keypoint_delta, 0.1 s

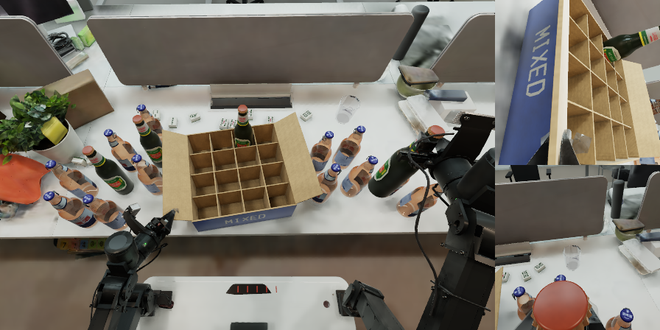R 388 455 318, 13 32 94, 99 2 -14, 29. L -227 740 243, 40 37 84, 56 -82 10, 4. Camera 896, 0 87 48, 100 0 0

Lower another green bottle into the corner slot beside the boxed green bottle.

R477447511507483501450481513 L500500500497504499503496500
